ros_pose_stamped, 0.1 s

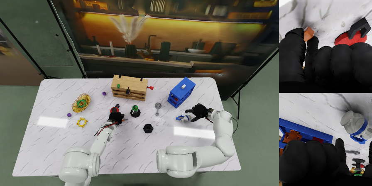R 385 -467 58, -21 46 -86, -91 -42 0, 58, tips -19 -109 197, -13 -191 199, 10 -130 121, 20 -128 110, 29 -125 98. L 382 74 13, -5 -31 -95, 100 3 -7, 13, tips -35 144 181, -34 178 181, -16 137 116, -2 136 108, 9 134 100. Camera -108 -41 1298, 50 -2 -87, -4 -100 0
right_pose: {position: {x: 0.3850, y: -0.4674, z: 0.0578}, orientation: {x: -0.812, y: 0.522, z: 0.220, w: 0.139}}
right_gripper: {position: 0.0585}
right_thumb: {thumb_x: -0.0194, thumb_y: -0.1090, thumb_z: 0.1968}
right_index: {index_x: -0.0125, index_y: -0.1910, index_z: 0.1994}
right_middle: {middle_x: 0.0101, middle_y: -0.1298, middle_z: 0.1211}
right_ring: {ring_x: 0.0202, ring_y: -0.1277, ring_z: 0.1104}
right_little: {little_x: 0.0288, little_y: -0.1250, little_z: 0.0979}
left_pose: {position: {x: 0.3822, y: 0.0740, z: 0.0130}, orientation: {x: 0.684, y: 0.713, z: -0.131, w: 0.087}}
left_gripper: {position: 0.0131}
left_thumb: {thumb_x: -0.0347, thumb_y: 0.1441, thumb_z: 0.1809}
left_index: {index_x: -0.0344, index_y: 0.1777, index_z: 0.1812}
left_middle: {middle_x: -0.0161, middle_y: 0.1365, middle_z: 0.1162}
left_ring: {ring_x: -0.0019, ring_y: 0.1362, ring_z: 0.1080}
left_little: {little_x: 0.0095, little_y: 0.1339, little_z: 0.1001}

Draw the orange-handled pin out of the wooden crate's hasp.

right_pose: {position: {x: 0.3883, y: -0.4676, z: 0.0608}, orientation: {x: -0.812, y: 0.523, z: 0.216, w: 0.142}}
right_gripper: {position: 0.0615}
right_thumb: {thumb_x: -0.0193, thumb_y: -0.1091, thumb_z: 0.1968}
left_pose: {position: {x: 0.3811, y: 0.0730, z: 0.0110}, orientation: {x: 0.683, y: 0.713, z: -0.131, w: 0.086}}
left_gripper: {position: 0.0293}
left_thumb: {thumb_x: -0.0408, thumb_y: 0.1383, thumb_z: 0.1826}
left_index: {index_x: -0.0379, index_y: 0.1821, index_z: 0.1828}
